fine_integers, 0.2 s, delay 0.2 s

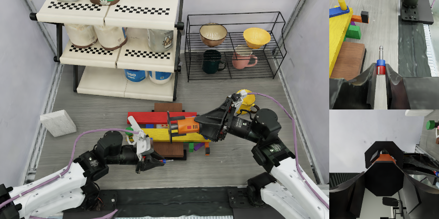R 166 -82 295, 42 91 -1, -1 -1 -100, 58. L 103 38 147, 6 -97 -25, -100 -8 6, 13. Camera -193 21 953, 53 0 -85, -2 -100 -1
16581,-8176,29525,-15511,3440,-3339,5801,10269,3805,14672,14735,-12986,10780,1342

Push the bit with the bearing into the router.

16577,-8175,29526,-15529,3458,-3357,1754,10727,8336,20572,15760,-11579,7810,0
